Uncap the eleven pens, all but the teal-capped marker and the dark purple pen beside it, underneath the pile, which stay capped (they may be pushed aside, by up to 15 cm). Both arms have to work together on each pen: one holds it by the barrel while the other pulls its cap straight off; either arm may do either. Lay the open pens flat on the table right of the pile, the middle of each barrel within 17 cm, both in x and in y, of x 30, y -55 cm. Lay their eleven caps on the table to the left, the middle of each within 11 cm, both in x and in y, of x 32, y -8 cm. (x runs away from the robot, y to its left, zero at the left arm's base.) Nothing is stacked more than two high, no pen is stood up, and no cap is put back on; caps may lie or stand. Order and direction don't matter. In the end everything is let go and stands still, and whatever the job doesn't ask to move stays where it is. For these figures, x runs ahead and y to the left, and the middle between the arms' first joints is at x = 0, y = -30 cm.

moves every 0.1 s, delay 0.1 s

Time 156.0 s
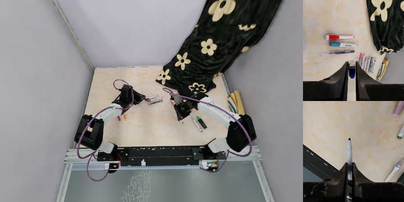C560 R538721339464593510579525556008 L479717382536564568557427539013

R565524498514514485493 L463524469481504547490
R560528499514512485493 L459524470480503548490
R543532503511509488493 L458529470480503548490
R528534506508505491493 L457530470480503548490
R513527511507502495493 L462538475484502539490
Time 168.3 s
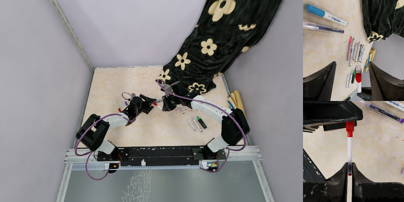C560 R510713354434572522564539566008 L497720371550549571535413535063

R496493507504503502493 L507471505507500492500
R496493507504503502493 L507471504507501492500
R496493507504503502493 L507471504507501492500
R496493507504503502493 L507471503507501492500
R496493507504503502493 L507471503507501492500
R496493507504503502493 L507471503507501492500
R496493507504503502493 L508471503507501492500
R497493506504502502493 L508471503506501492500
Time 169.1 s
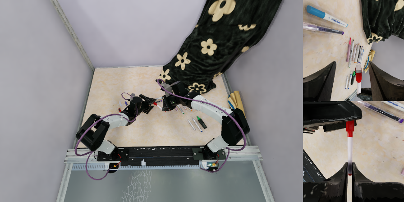C560 R509712355434571524565539565008 L497719372549548573534413535063

R498494504503502502493 L507474503506501492500
R499495503 L507477502505501493500
R499496502 L507479502505501494500
R499497502 L506480502505501494500
R500497502 L506480502504501494500
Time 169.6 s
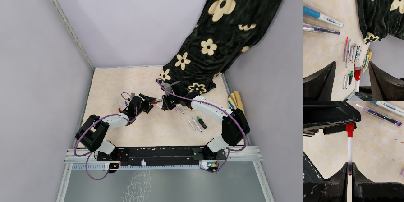C560 R509712356434570525566539565008 L497718372550546573533412533063

R500497502 L506480502504501494500
R500498501 L506481501504501495500
R500497501 L506481501504501495500
R500497501 L506481501504501495500
R499497502 L506481501504501495500
R500497502 L506481501504501495500
R500497502 L506481501504501495500
R500497502 L505482502504501495500
R500497501 L504485502503501496500
R500497501 L503490502502501497500
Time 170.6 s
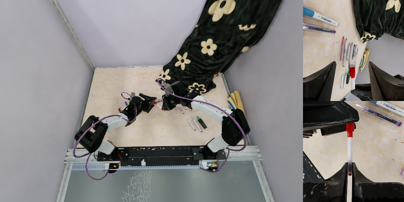C560 R509712356434570525566539565008 L498715372551543574530410531063

R500497501 L503494502
R499498501 L503494502
R499498501 L503494502
L503495501
L503495501
L503495502
R500501500500500500493 L503496501501501498460
R501503499499499499493 L503498500501501498460
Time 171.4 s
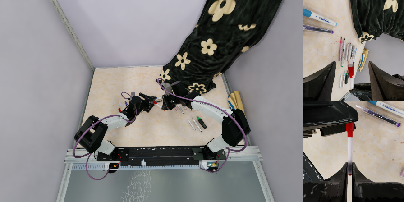C560 R509711356434570526566538565008 L498714372551542575529410531051

R501503499 L503499500501501499460
R501503499 L503500500501501499476
R504503496 L498500504500502499480
R507504492 L494499509501502499488
R513504486 L486499517501502499489
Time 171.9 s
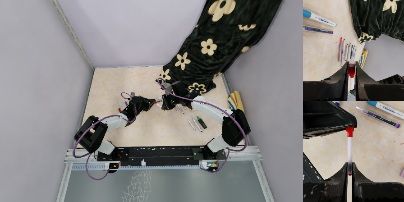C560 R509711356433569527566538565008 L498714372552542575529409531012

R519504480 L480499523501502499489
R525505475497499498493 L472500531
R529507469496498497493 L463503540500496501490
R530507470497499497493 L464504532499498507490
R529506475498499497493 L475502518498505512490
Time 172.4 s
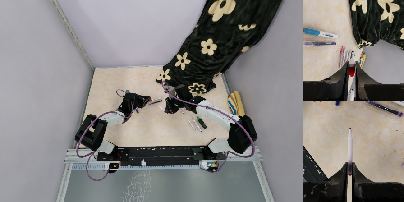C560 R514711349433569527566538565008 L487714381549542576526409533012

R538513476501503494493 L480506496493508522490
R546519477504507490493 L479512479489508531490
R557527478507513486493 L477515466486508538490
R564530482510517482493 L472518462484506542490
R568532485511519480493 L471525458482506545490
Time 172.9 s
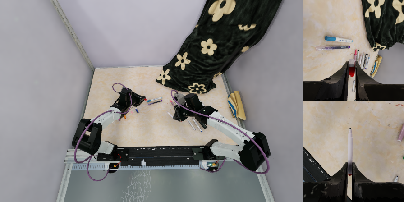C560 R529715339439571536572530562008 L480715378541558570549421537012

R571534486511520478493 L466530456480504547490
R564539489509519480493 L461531454480503548490
R557544491507517481493 L458526455481503548490
R541544495503512485493 L457526457482503548490
R529541499502508488493 L457529459482502548490
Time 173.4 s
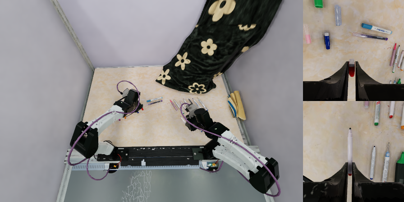C560 R549727333460572557587509549008 L474722364510583555581461543012

R517530503501505492493 L462540467485501539490
R509519507503503495493 L467547476488500530490
R505511509503502497493 L474540487493499519490
R504510509503502498493 L479537490495499513490
R504513506502502498493 L486529494497499509490
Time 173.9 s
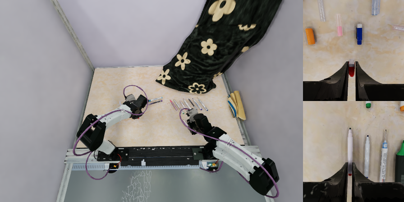C560 R554738332468574559589503545008 L466735354482589543590497544012

R505515505501502497493 L491523498499500506490
R505514505501501497493 L492522498498500506490
R504512505 L491522497498500506490
R505510503500501497493 L491518496497500506490
R506510500499501497493 L490514495497500506490
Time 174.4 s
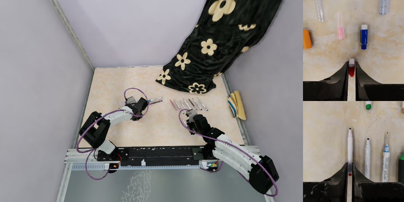C560 R553740334467572561589503545008 L466742354481588543590498545012

R508511498498501496493 L491510495497500506490
R508511497497501495493 L490509495497500506490
R509511497497501495493 L490509495497500506490
R509511496497501495493 L490510495497500506490
R509511496496501495493 L490510495497500506490
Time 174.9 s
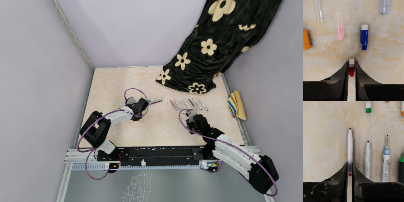C560 R552740335466571562589503545008 L466742354480588543590498545012

R509511496496501495493 L491509495497500506490
R509511496496501495493 L490510495497500506490
R509511496496501495493 L490510495497500505490
R509511496496501495493 L490510495497500505490
R508511496496501495493 L491509495497500505490
R508511494496501495493 L491509495497500506490
R508510493496500495493 L490509495497500506490
R508510492496500495493 L490509495497500506490
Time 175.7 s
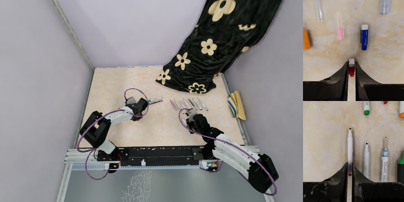C560 R552740336467570563590503544008 L466742354480588544590498544012

R508510492496500495493 L490509495497500505490
R508510492496501496493 L490509495497500505490
R508510492496501496493 L491509495497500505490
R508510492496501496493 L491509495497500505490
R508510492496501496493 L490509495497500505490
R508510492496501496493 L490509495497500505490
R508510492496500496493 L491509495497500505490
R508510492496500496493 L491509495497500505490
R508510492496500496493 L490509495497500505490
R508510492496500496493 L490509495497500505490
R504505496498500498514 L494503497498500503514
R500500500500500500514 L498496499499499500514
R500500500500500500512 L498496499499499500513
L497496498
R501481499 L497478498
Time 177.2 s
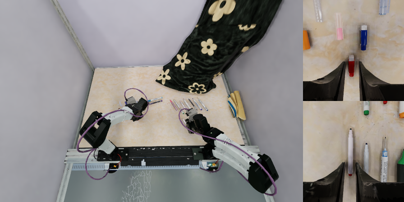C560 R553740336467570563590503544020 L466741355481588544590497544025

R500462499 L497460498
R502443501500501500500 L492441498500501502500
R500426508502502502500 L487431497501503503500
R506419517505506503540 L466438490505510509535
R514421521505510502540 L447448486508515515535
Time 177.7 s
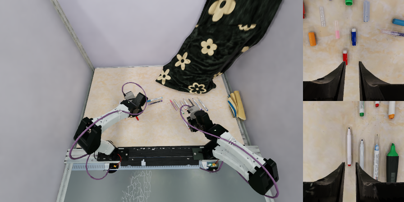C560 R555725336470573562591501542032 L467721357487584552590489541035

R519432521505511501528 L439461485509518518524
R518442520504510501500 L437474487509517520500
R512455516505507502500 L452490489504515520500
R507462513505505502500 L467499493501513517500
R499470510506501503500 L482504497499509513500
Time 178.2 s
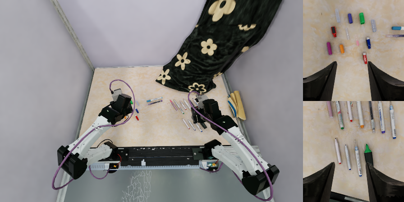C560 R563710342482573565596499528060 L450706353487573567596493526060

R496474509507500503500 L489507499497506509500
R495476510508499504500 L494508500497503507500
R495475511508499504500 L495508500496502505500
R494475511509499504500 L495508499496501504500
R493475511509499505500 L495508499496501504500
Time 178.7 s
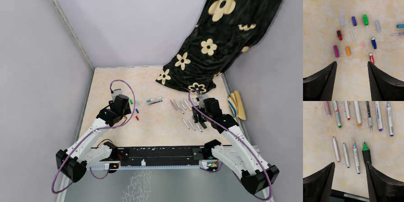C560 R564709342483575564596499527060 L448705353487571569598499520060

R492474511509499505500 L496508499496500504500
R492474511509499505500 L496508499496500503500
R492474511509499505500 L496508499496500503500
R492474512509499505500 L496508499496500503500
R492474512509499505500 L496508499496500503500
R493477511509499505500 L496508499496500503500
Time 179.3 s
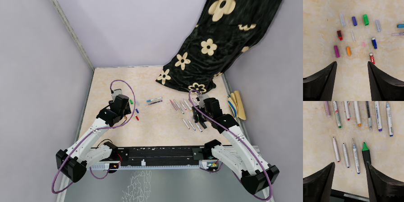C560 R564708342483574565596499527060 L448706353487571569598500520060

R493481509507499504500 L496508499497500503500
R493482509507499504500 L497506498497500502500
R493483509507499504500 L498504498
R494482509507499504500 L498503498
R494482509507499504500 L499503498
R493482509507499504500 L499503498
R493482509507499504500 L499503498
R493482509507499504500 L499503498
R494482509507499504500 L499503498
R494482509507499504500 L499503498
R493482509507499504500 L499503498
R493482509507499504500 L499503498
R493482509507499504500 L499503498
R494482509507499504500 L499502498
R493482509507499504500 L499502497
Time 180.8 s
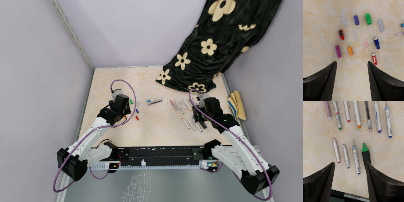C560 R564707342483574565596499527060 L447707353485573567598502520060

R494483508507499504500 L500502498
R494485508506499504500 L500502498
R494486508506499504500 L500502498
R494486508505499503500 L500501498
R494486508506499503500 L500501498
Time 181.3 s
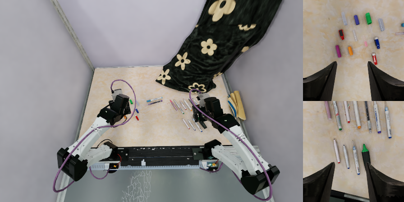C560 R563707343483573566596499527060 L447707353485573567598502520060

R494486508506499503500 L500501498
R494486507506499504500 L500501498
R495486508506499503500
R495487508506499503500
R494487507505499503500
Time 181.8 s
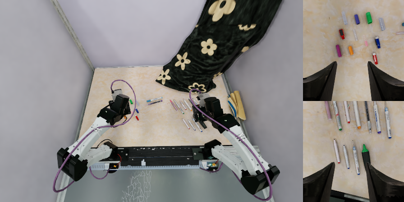C560 R563707343483573566596499527060 L447707353485573566598502520060

R494487507506499503500
R494487508506499503500
R495486508506499503500
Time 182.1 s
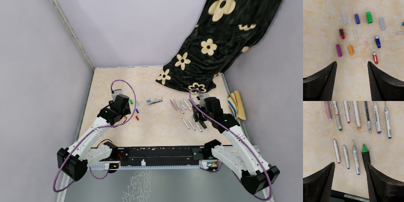C560 R563707343483573566596499527060 L447707352485573566598503520060

done
